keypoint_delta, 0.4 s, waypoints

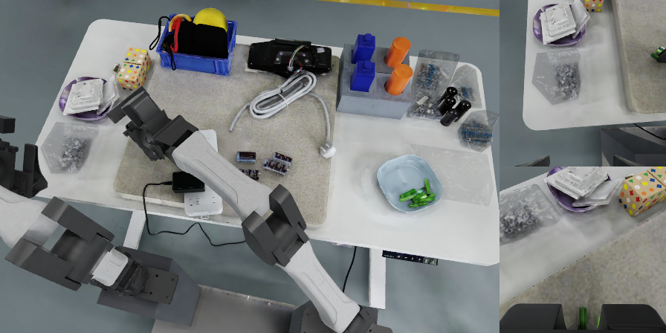R -233 807 423, -50 74 45, 67 -1 75, 6. L -456 700 290, 14 83 55, 97 -1 -23, 73. Camera 873, 0 91 42, 100 0 0

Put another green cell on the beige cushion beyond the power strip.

R495511502492499495509498512 L500500500500500500500500500
